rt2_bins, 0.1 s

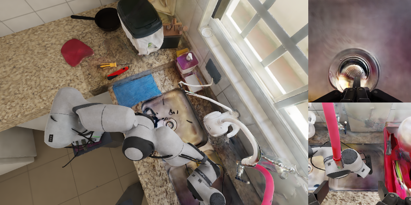R 355 -330 394, 49 2 -87, 1 -100 -2, 88. L 470 -327 -117, 1 -11 -99, -100 -10 0, 0. Camera 296 9 978, 11 27 -95, 92 -39 0

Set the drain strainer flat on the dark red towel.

0 128 128 128 128 128 128 1 128 128 126 128 127 128 254
